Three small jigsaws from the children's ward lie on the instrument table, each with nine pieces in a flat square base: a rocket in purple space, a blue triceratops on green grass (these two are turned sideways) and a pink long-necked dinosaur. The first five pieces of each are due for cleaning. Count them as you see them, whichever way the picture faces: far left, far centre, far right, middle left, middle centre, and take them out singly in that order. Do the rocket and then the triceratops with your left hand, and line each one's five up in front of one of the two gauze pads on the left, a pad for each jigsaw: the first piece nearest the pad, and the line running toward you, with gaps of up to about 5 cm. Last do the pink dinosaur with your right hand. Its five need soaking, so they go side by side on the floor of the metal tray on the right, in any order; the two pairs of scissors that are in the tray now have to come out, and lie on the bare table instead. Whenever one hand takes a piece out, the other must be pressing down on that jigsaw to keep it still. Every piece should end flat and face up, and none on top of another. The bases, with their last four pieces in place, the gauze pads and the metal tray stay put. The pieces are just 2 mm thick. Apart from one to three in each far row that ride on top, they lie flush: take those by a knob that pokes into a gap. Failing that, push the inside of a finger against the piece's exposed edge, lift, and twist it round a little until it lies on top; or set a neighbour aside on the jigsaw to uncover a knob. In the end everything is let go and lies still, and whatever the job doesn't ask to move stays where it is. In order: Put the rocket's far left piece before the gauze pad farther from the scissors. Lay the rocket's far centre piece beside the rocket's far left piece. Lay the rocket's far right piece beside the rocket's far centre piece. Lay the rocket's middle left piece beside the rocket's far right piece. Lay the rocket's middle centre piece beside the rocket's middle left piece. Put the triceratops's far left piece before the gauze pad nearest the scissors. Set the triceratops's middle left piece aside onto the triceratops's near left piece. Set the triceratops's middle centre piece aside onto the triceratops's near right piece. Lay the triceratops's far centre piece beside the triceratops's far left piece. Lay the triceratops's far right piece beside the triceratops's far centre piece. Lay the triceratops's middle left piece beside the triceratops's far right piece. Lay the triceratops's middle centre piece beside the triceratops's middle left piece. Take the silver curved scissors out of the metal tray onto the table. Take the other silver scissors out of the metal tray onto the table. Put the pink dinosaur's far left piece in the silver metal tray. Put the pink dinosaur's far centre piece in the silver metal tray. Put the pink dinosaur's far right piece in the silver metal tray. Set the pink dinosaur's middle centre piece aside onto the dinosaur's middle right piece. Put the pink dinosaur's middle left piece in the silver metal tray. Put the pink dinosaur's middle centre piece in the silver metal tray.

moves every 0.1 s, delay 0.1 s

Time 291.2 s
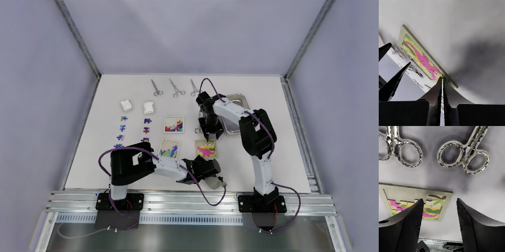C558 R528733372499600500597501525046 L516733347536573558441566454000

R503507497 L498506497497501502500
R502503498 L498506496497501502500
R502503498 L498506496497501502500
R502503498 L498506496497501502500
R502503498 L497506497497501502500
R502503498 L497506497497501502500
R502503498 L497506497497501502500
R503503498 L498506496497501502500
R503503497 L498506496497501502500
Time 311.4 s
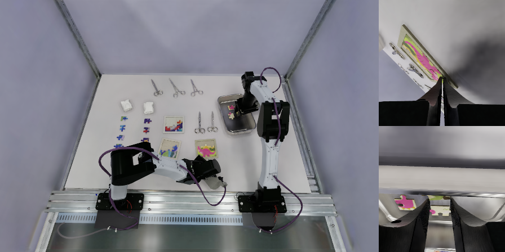C558 R568733411506600506518505402033 L516733347536573558441566454000

R500486503504500500500 L497506497498501502500
R500480504505500500500 L497505497498501502500
R500474506507500500500 L497505497498501502500
R500468506508500500500 L497505497498501502500
R500462507509500500500 L497506497498501502500
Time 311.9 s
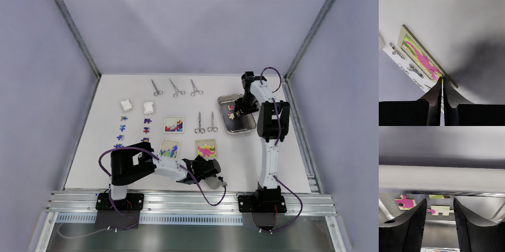C558 R568733411506600506518505402037 L516733347536573558441566454000

R500455507511500500500 L497506497497501502500
R500450508512500501500 L497506497498501502500
R492446503515488499500 L497505497498501502500
R485445498517476497500 L497505496498501502500
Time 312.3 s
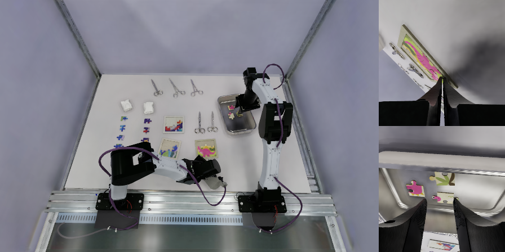C558 R568723413506599515518513403037 L516733347536573558441566454000

R472452484515463495478 L497506497498501502500
R461463474513455493478 L497506497498501502500
R450476466510451493483 L497506497498501502500
R447485462508450492500 L497505497498501502500
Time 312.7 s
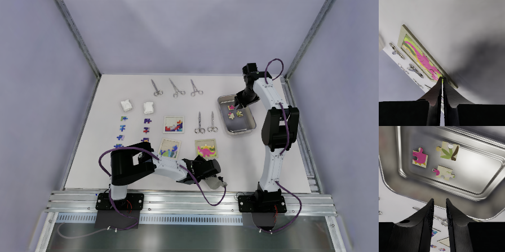C558 R561712407504597525544521413015 L516733347536573558441566454000

R448489461507451493500 L497505497498501502500
R449490461507452494500 L497506497498501502500
R449492461506453495500 L497505497498501502500
R449494460505453495500 L497506497498501502500
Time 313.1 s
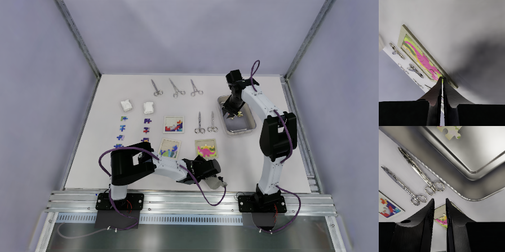C558 R543711392497596527583517447014 L516733347536573558441566454000

R449501460504454495500 L497506497498501502500
R450507459502456495500 L497506497498501502500
R455517461499462495500 L497505497498501502500
R461524465496467496500 L497505497497501502500
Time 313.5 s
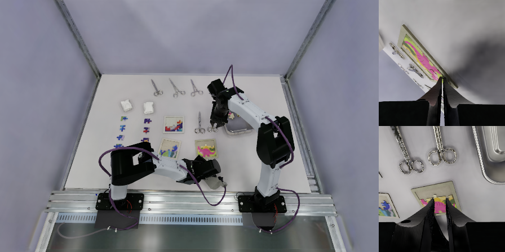C558 R529713380493597524597512481014 L516733347536573558441566454000

R472532473493477496500 L497505497498501502500
R482542479490485494500 L497505497498501502500
R492544485490492494500 L497505496498501502500
R497539489491495495500 L497506497498501502500
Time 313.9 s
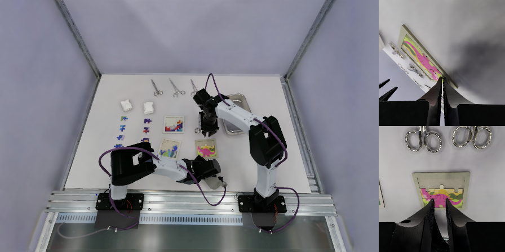C558 R520723371495599514600504502014 L516733347536573558441566454000

R498523493495497498500 L497506497498501502500
R497511497498497500500 L497506497498501502500
R496506498499497501500 L497506497498501502500
R496505498499497501500 L497505497498501502500
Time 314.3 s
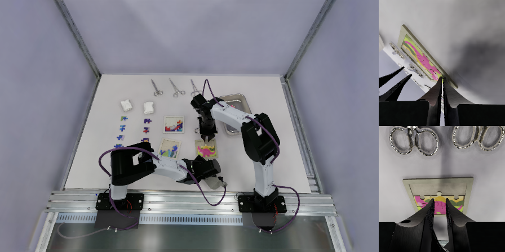C558 R520728370498599510600502502014 L516733347536573558441566454000

R497505497499497501500 L497506497498501502500
R496505497499497501500 L497506497497501502500
R497505497499497501500 L497505497498501502500
R498505497 L497505497498501502500
R499504497 L497505496498501502500
R500502499 L497506497497501502500
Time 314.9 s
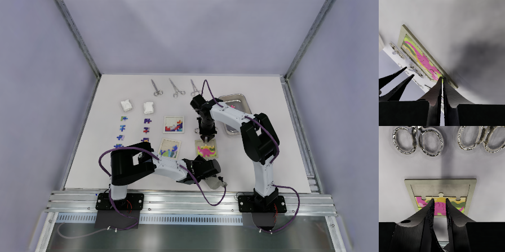C558 R520729370497599510600503504014 L516733347536573558441566454000

L497506497498501502500
L497505497498501502500
L497505496498501502500
R502504499499501499500 L497505497498501502500
R503508498498501498500 L497505497498501502500
R503511497497501497500 L497506497498501502500
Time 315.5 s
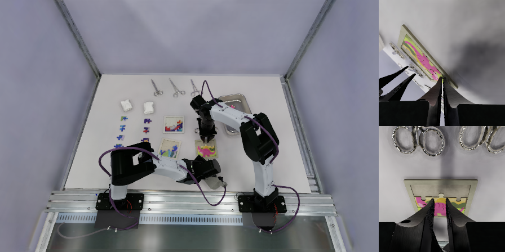C558 R519729369497600509600503505014 L516733347536573558441566454000

R503513497496501497500 L497506497498501502500
R503511497497501498500 L497505497498501502500
R503509498498501498500 L497505497498501502500
R502505499 L497505497498501502500
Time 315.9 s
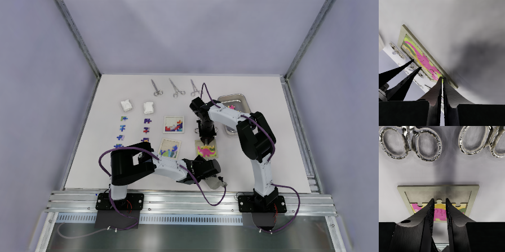C558 R520733368499600505600500505014 L516733347536573558441566454000

R502504499 L497506497498501502500
R502503499 L497506497498501502500
R502503499 L497505497498501502500
R502503499 L497506497498501502500
R502502499 L497506497498501502500
R502502499 L497505497498501502500
R502503499 L497505497498501502500
R502502499 L497505497498501502500
R502502499 L497505497498501502500
R502502499499501499485 L497505497498501502500
R502502499499501499485 L497505497498501502500
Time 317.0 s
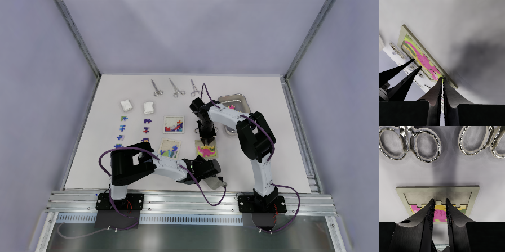C558 R520734368500600505600500505009 L516733347536573558441566454000

R501503500499501499491 L497505497498501502500
R502503500499501499495 L497505497498501502500
R502502500499501499495 L497506497498501502500
R502502500499500499495 L497505497498501502500
R500495501501500500495 L497505497498501502500
R499488503503500502495 L497506497498501502500
R498483504505500503495 L497505497498501502500
R497478505506500504495 L497505497497501502500
R497478505506500504495 L497506497497501502500
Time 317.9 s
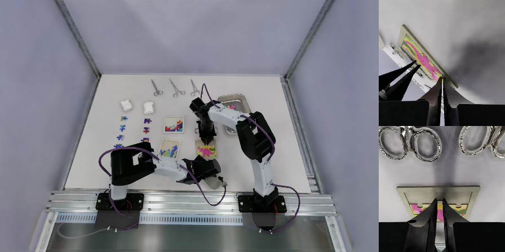C558 R520734368499600505600501505006 L516733347536573558441566454000

R497478505505500504495 L497506497498501502500
R497479505505500503495 L497505496498501502500
R497479505505500503495 L497505496498501502500
R497479505505500503495 L497506497498501502500
R497479505505500503495 L497506497498501502500
